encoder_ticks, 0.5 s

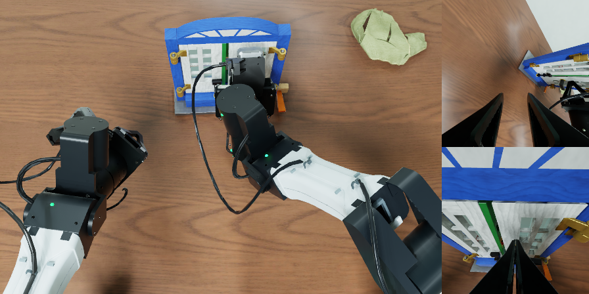R joints 40 110 60 27 34 14, 454 0 166, 94 5 -32, 5 -100 0, 0. L joints -9 62 38 -23 4 -54, 308 194 163, 67 -17 -73, 46 -67 58, 36. Camera 34 36 901, 34 0 -94, 0 -100 0
2505,3297,2727,2356,2435,2203,0,1943,2757,2485,1791,2099,1438,36

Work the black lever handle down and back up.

2478,3241,2629,2406,2399,2230,64,1943,2757,2485,1791,2099,1438,36
